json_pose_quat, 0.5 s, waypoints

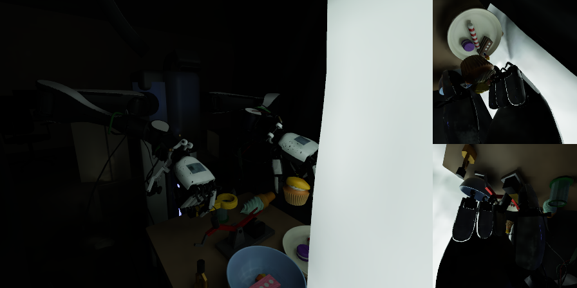R 392 -120 103, -4 62 -78, -100 -4 2, 17, tips 49 90 60, 51 49 64, 27 74 -2, 39 71 -18, 48 69 -36. L 536 101 160, 33 -37 -87, 91 37 19, 58, tips 31 -120 65, 35 -31 74, 25 -74 9, 40 -72 -4, 57 -69 -15. Camera 821 -345 411, -81 53 -25, 55 84 0
{"right": {"position": [0.392, -0.120, 0.103], "rotation": [0.223, -0.678, 0.657, 0.243], "gripper": 0.017, "thumb": [0.049, 0.090, 0.060], "index": [0.051, 0.049, 0.064], "middle": [0.027, 0.074, -0.002], "ring": [0.039, 0.071, -0.018], "little": [0.048, 0.069, -0.036]}, "left": {"position": [0.536, 0.101, 0.160], "rotation": [0.252, 0.559, 0.788, -0.058], "gripper": 0.058, "thumb": [0.031, -0.120, 0.065], "index": [0.035, -0.031, 0.074], "middle": [0.025, -0.074, 0.009], "ring": [0.040, -0.072, -0.004], "little": [0.057, -0.069, -0.015]}}

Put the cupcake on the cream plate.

{"right": {"position": [0.392, -0.120, 0.104], "gripper": 0.000}, "left": {"position": [0.598, 0.155, 0.090], "rotation": [0.252, 0.500, 0.828, -0.039], "gripper": 0.014}}
